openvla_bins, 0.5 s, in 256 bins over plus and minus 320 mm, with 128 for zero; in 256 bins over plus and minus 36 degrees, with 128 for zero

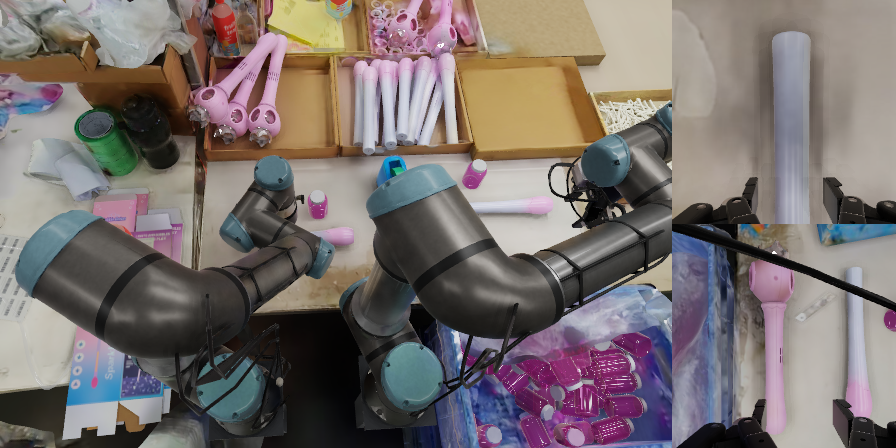R 518 -27 1027, -11 44 89, -6 -90 44, 59. L -128 34 1212, -1 44 90, -6 -90 44, 56. Camera 1146, 3 -44 -90

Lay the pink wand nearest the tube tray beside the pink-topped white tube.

128 128 128 128 128 128 170 128 121 115 128 128 128 162
